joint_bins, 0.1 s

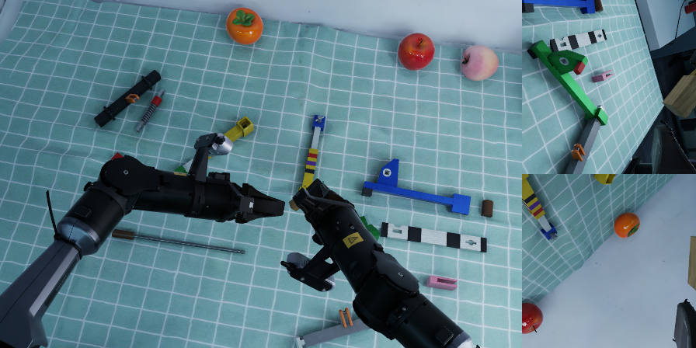R joints 49 79 -62 -44 27 -77, 318 -27 278, 77 40 -49, 7 72 70, 5. L joints -14 84 -61 -72 59 30, 287 34 266, 18 -88 -44, -32 -48 82, 27. Camera -5 3 1022, 41 6 -91, 15 -99 0

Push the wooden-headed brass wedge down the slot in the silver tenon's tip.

132 126 132 126 133 152 0 126 126 125 136 125 98 72
